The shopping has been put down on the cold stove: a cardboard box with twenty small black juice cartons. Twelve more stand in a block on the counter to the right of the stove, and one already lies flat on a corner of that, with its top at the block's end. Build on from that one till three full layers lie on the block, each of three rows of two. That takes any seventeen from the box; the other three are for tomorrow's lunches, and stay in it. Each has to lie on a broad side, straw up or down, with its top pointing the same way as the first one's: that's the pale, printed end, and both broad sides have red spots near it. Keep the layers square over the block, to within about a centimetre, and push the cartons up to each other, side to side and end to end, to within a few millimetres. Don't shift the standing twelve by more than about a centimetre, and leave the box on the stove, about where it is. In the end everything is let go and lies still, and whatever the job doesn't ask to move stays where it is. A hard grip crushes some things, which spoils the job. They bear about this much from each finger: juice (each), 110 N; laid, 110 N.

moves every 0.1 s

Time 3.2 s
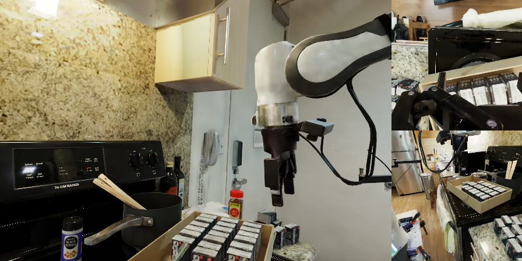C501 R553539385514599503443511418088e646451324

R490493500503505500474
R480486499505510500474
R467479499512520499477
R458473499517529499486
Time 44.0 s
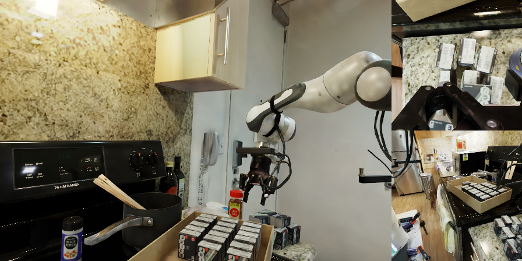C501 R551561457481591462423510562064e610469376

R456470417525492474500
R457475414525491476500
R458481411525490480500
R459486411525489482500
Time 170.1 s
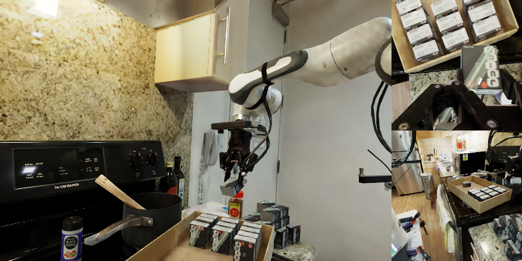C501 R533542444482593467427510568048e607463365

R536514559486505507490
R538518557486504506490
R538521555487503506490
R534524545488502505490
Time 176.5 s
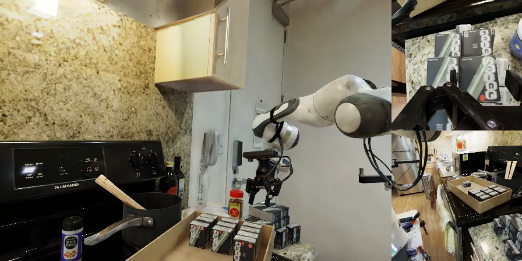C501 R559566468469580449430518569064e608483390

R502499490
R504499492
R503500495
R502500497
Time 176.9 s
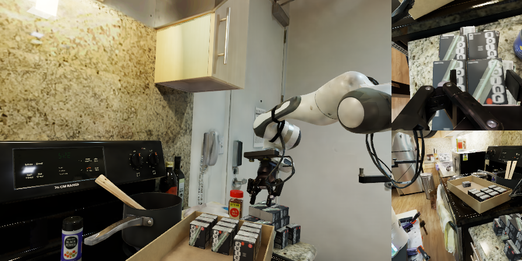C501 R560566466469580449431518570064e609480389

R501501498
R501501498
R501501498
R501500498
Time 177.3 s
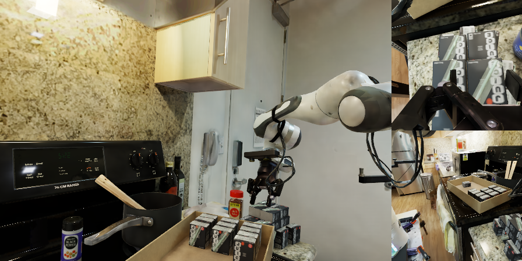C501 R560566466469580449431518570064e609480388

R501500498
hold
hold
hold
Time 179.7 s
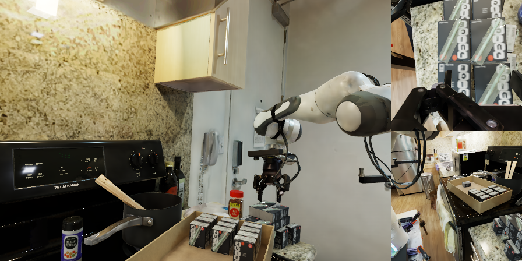C501 R571565475482588457430519568075e609482390

R498508509
R498507509
R497507509
R497507509
R498507509
R498507509
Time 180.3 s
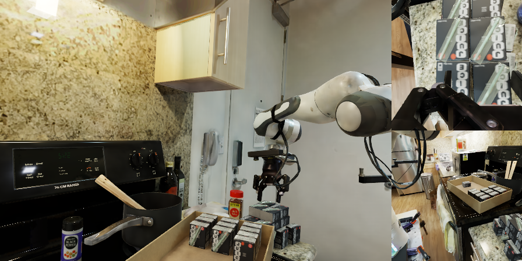C501 R571566475482589458429518569075e608482390

R498506507
R499503504
R498499503
R498496502
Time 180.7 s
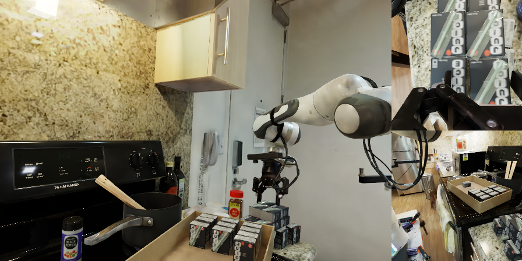C501 R570568476482589459430518569075e608483390

R498495502
R499496501
R500498500
hold
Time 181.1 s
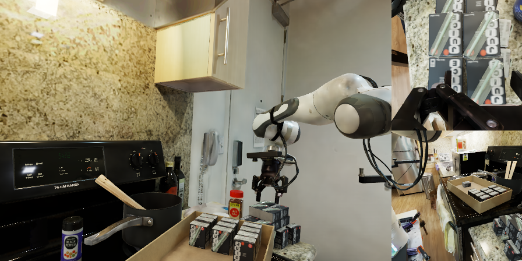C501 R570567477482590460429517569075e608483390

R501500498
R501500498
hold
hold
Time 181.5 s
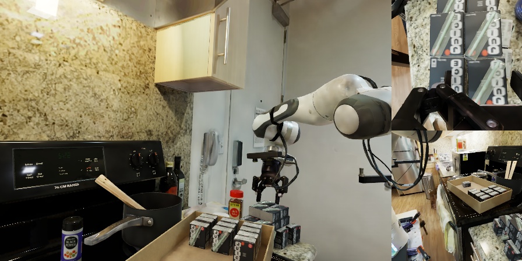C501 R570567477482589459429518568075e608483391

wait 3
R501499499
R502499498
R503500496
R504500495
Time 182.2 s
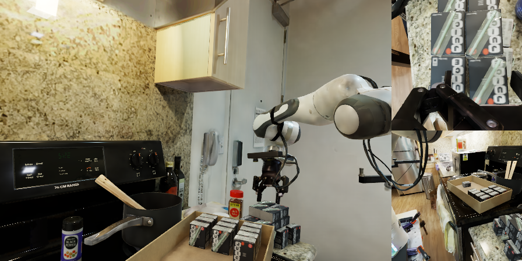C501 R571567477482589459430518569075e608483391

R504500494
R504500493
R504500492
R504499492
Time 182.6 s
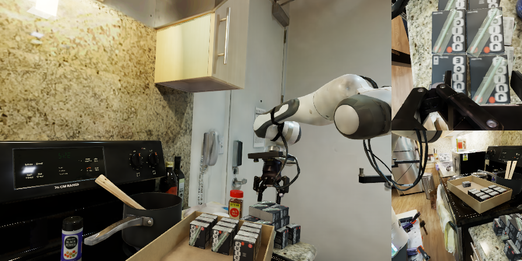C501 R571567477482589459430518569075e608483391

R503499492
R503498492
R502498492
R502498492
R502498493
R501499494
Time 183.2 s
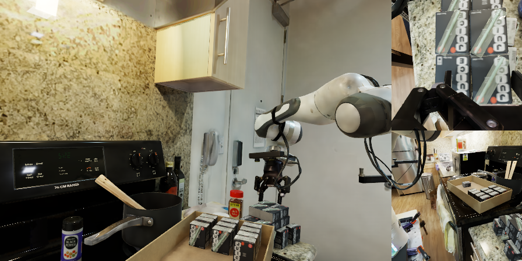C501 R572567476482589458430518569075e609482390

R500500495
R500501497
R499502498
R500502499
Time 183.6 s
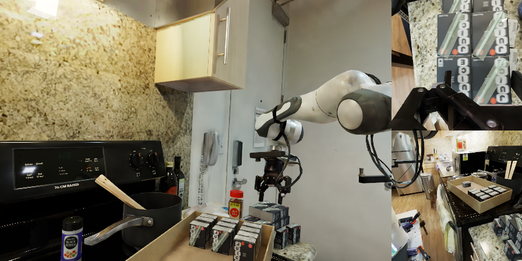C501 R572567475481589459430517569075e609481389

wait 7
R497499503
R494496507
R493487509
R492478510
R490469505501500498489
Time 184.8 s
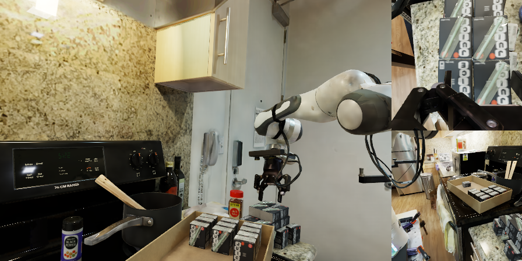C501 R571564475482589458428518568074e609480388

R489463501503500497489
R484462490507500494492
R478460479509499493500
R470461461512498490500
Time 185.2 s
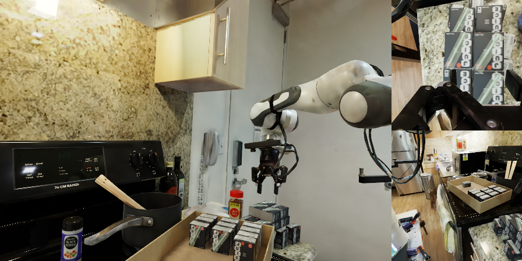C501 R567555471490592462427519566064e607476383

R465464448515497488500
R463471436517495487500
R462476427518494488500
R464483423519494489500
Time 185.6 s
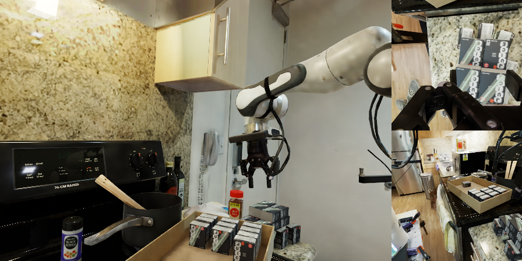C501 R556547453508597477425521562064e607463365

R466488421519493490500
R467493421519493492500
R467496423519492492500
R468499425520492494500
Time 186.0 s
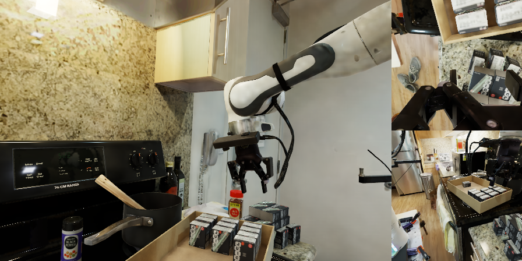C501 R546546429523597496420521557064e614455349

R469502428521492494500
R469506429522491495500
R468509429523490496500
R469514431525490497500
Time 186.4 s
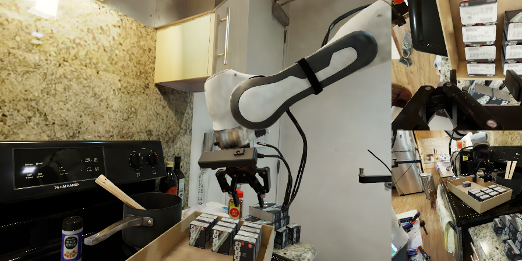C501 R538549405531593521415517550064e620452339

R469518433527489498500
R474524445529489499500
R478529456531488500500
R485526477524492502500
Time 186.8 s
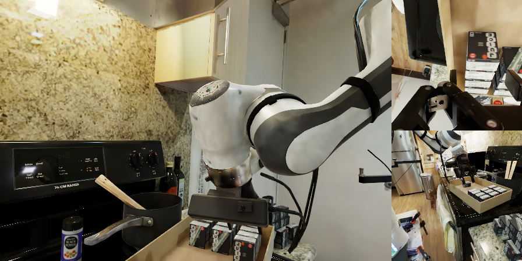C501 R532557386530579553409508540064e620451334

R489522493517495504500
R490513504508499505500
R490505508503501505500
R489500506501502505500
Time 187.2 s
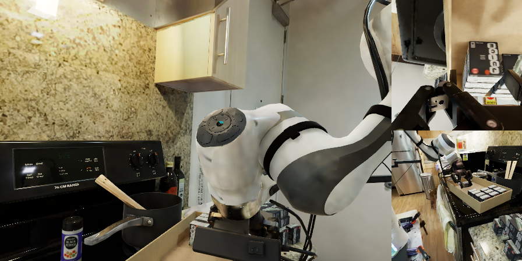C501 R533561384527573563407504536064e618452333

R488499505500502504500
R488499505499502504500
R488499504499503504500
R490499504499503504500
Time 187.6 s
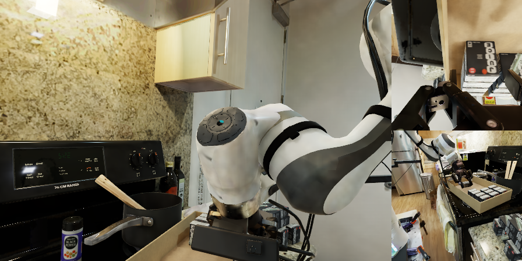C501 R532561385526573563407502536064e618452333

R491499503499502503500
R494500501
R496502500
R498502499
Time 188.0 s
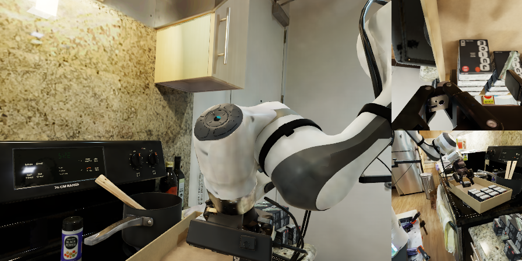C501 R530561386525574563407500537064e617452333

R500502498
R501501498
R502500498
R502500498
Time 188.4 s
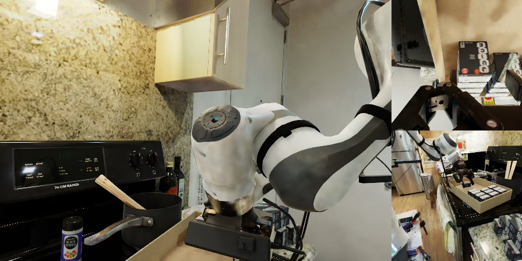C501 R530561386525574563407500537064e617452333

R501499499
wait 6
R503501501
R504504502
R504506504
R505508504
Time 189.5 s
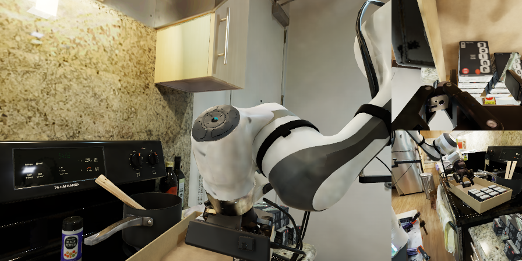C501 R530562386526574562408500538064e617452333

R505511505
R505512506
R504513507
R503513507
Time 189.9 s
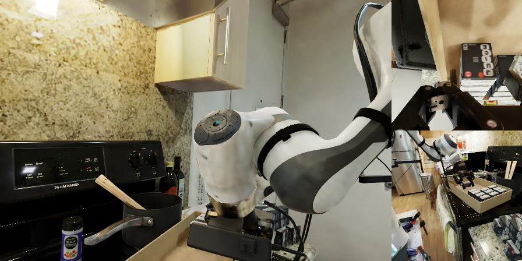C501 R531564387526575561408500539064e617452334

R505516511
R507520514
R507520516
R506519517
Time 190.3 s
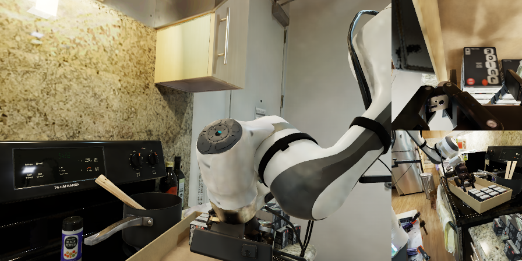C501 R533568390526575560408501539064e615452335

R502514513503499500500
R499509509503499500500
R497506505503499500500
R496503502503498501500
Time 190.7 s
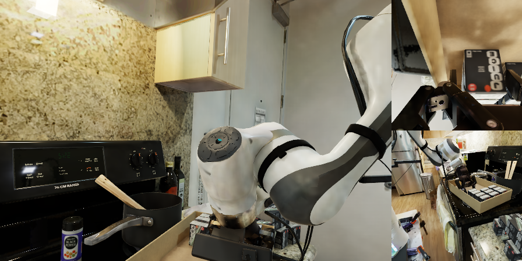C501 R533570392527575560408502539064e614453335

R495501501503498501500
R494499499503498501500
R495499499503498500473
R495499499503499500473
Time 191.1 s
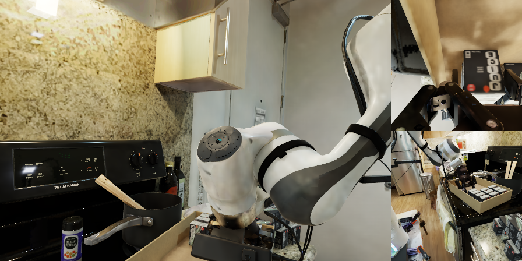C501 R533570391526575560408502538060e614453335

R496499500503499500477
R497500501503499500486
R498501501503499500489
R498500501503499500489
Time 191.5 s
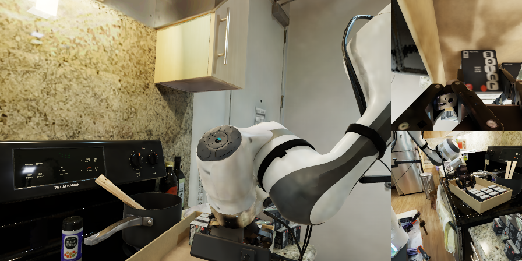C501 R532570391526575561408501538048e614453335

R498500501502499500489
hold
hold
hold
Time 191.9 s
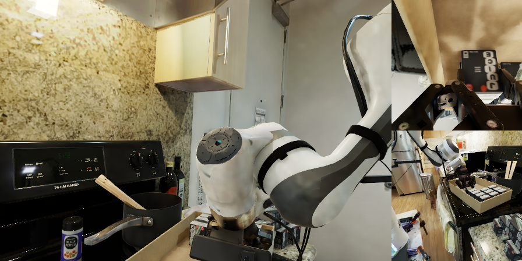C501 R532569391526574562407501537048e614453335

hold
R494490497501500502490
R487480493501500503490
R486467491498501505490
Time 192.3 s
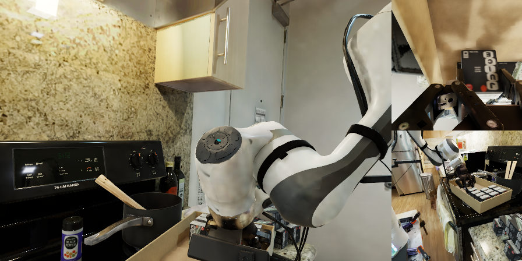C501 R530568390524574563407498537048e614453335

R489457489494501505490
R495444492483504509490
R500434495472505512490
R507430512459507519490
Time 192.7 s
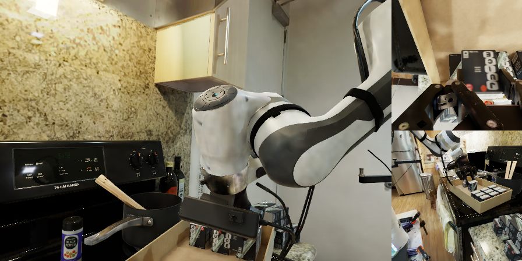C501 R526556388520585549410497543048e621451334

R512429527450509526490
R520445547447510530490
R524461560447511532490
R527480564455510530490
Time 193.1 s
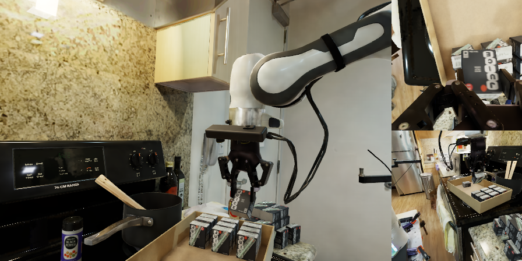C501 R532542400502600503416500555048e632450337

R525491563462510527490
R521501560470508523490
R517506559476507520490
R514510556481505518490
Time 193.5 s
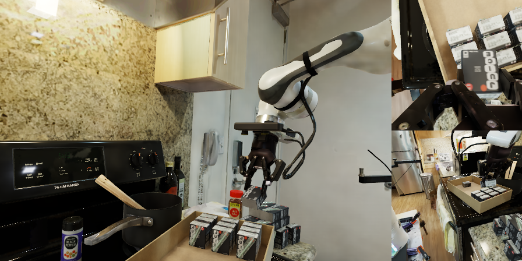C501 R545543421475591468424503565048e627452346

R514513554485505516490
R513514549488504515490
R513515545490503514490
R512517542491502513490
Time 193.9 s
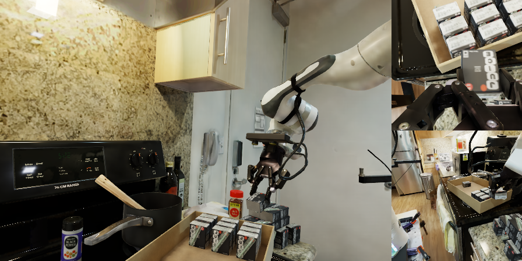C501 R552551435463583458428503570048e618456356

R513520540492501513490
R508516532494500511490
R504511524496500509490
R497501515498499507490
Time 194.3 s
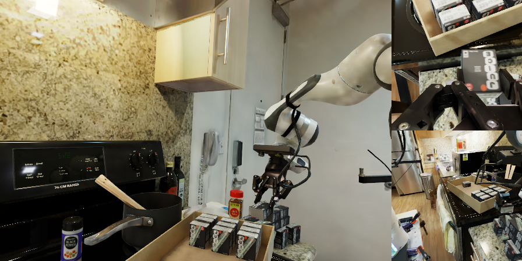C501 R557559443458578454429504571048e612461365

R493492509500499506490
R491486506500499506490
R492484504500499506490
R492484503500500506490
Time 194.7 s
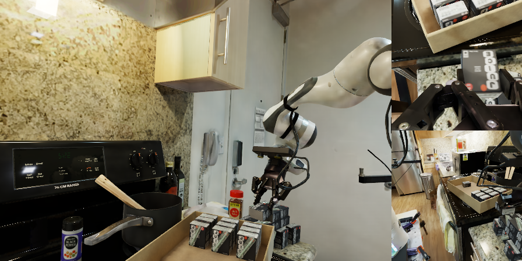C501 R556560444458578453429504570048e611463367

R493486503500500506490
R495489503500500505490
R498493502500500503490
R500496501
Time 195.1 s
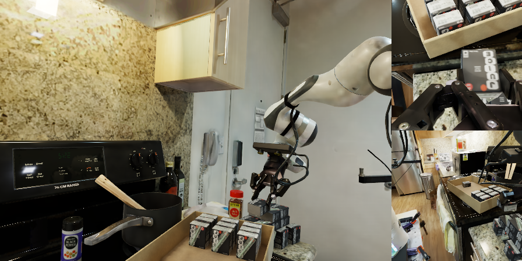C501 R555557445455576453429501570048e611463367

hold
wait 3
R501509500
R501516501
R502523503
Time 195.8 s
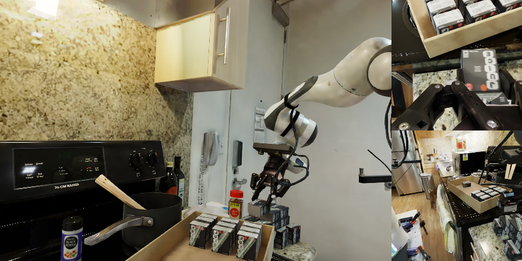C501 R555558445455575452428501570048e610463368

R504527504
R506525507
R507521509
R507515510
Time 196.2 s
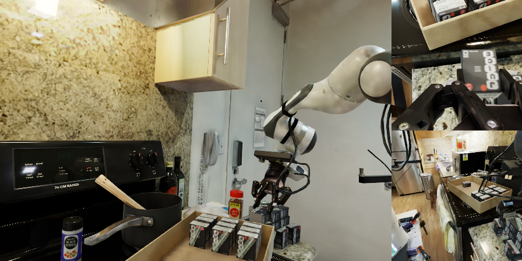C501 R556564445455575451428502569048e608465370

R507510511
R505505511
R503503510
R501502508
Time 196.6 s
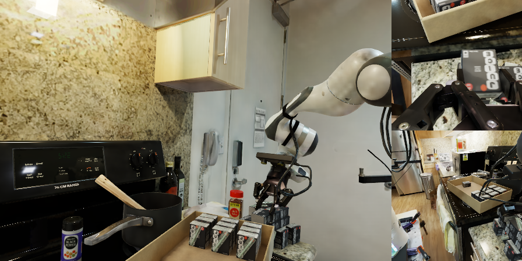C501 R559566448455575452428501570048e608466372

R500502505
R499502504
R499502503
R499502503
R499502503
R499502502
R499502502
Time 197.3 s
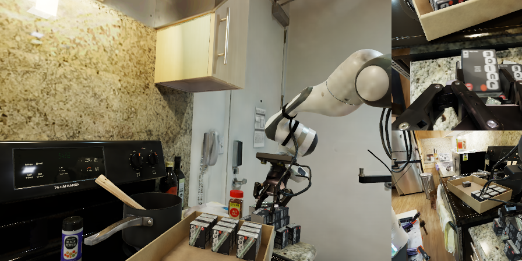C501 R558566448455575452428501570048e608467372

R499501502
R500501501
hold
hold
hold
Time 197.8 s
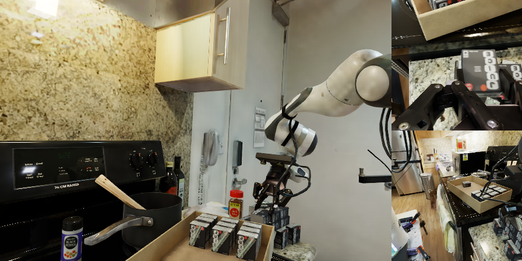C501 R558566449454575453429501570048e608467372

R501500500500500500516
R501500500500500500516
R501500500500500500516
R500501499500500500507
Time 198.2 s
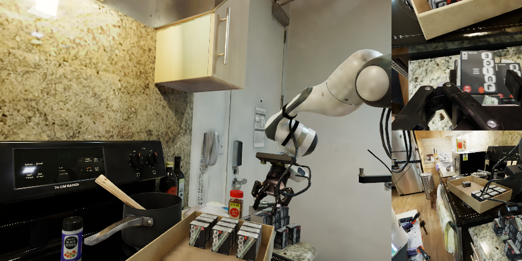C501 R558566449454576453429500570064e608467372

R500501498
R500501498
R500501498
R500501498
R500501498
R500501498
hold
R500492499501500501500
R499482500
R499475500
R500469500
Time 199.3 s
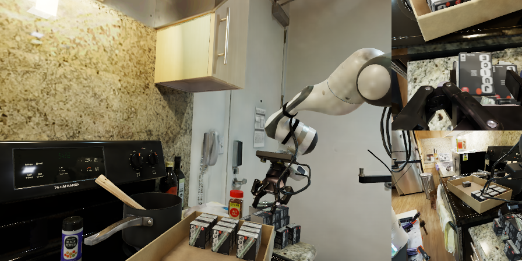C501 R558564450453576454429499570064e609466371

R500465493502500498500
R500464486502499494500
R492461475508497487500
R484459465514496481500
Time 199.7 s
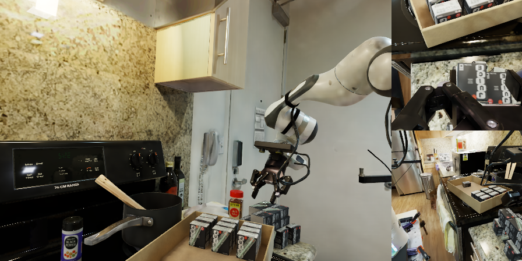C501 R556555448459580457427499568064e612462366

R470462452522494475500
R461466440528492472500
R455476430531491472500
R453485427533490474500
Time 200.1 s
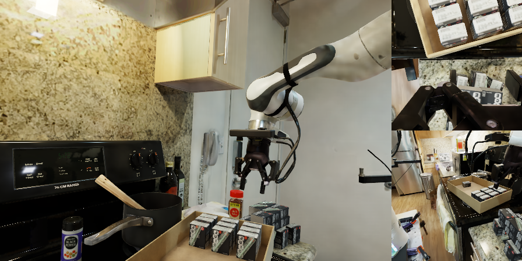C501 R545546436485596476421503562064e617455352

R455497428534489476493
R458506433535489476493
R460515438537490478495
R460520443538490479500
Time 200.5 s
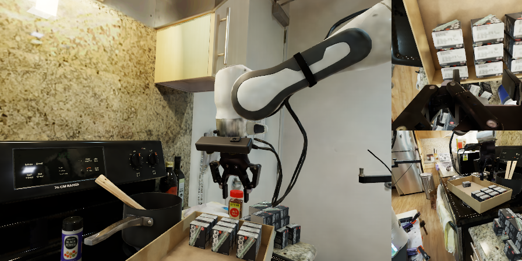C501 R528547410514598517414504550057e620452341

R463527451540490480500
R464531458541490481500
R474535475540492482500
R480536489538493483500
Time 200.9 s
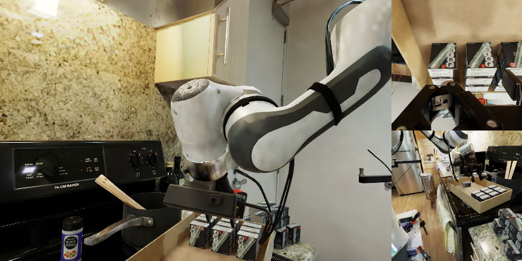C501 R518556394525579556408501540057e610454336

R490528504530496487500
R495519513522498491500
R497505516514500496500
R497494514509501498500
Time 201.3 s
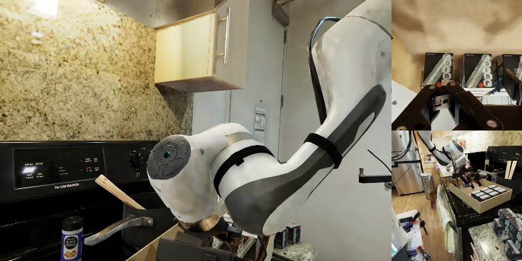C501 R517566394529565571407502536057e599458335

R497489511506501500500
R497488508504501500500
R498489508504501500500
R499490507504501500500
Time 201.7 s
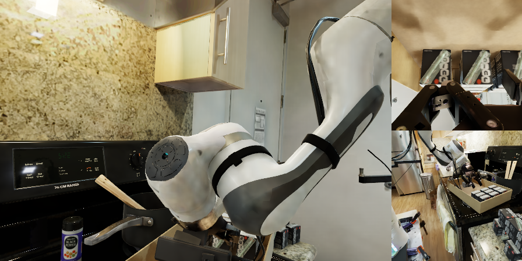C501 R517564395529563572407501537057e599459335

R499493506503501500500
R499496504
R499498502
hold
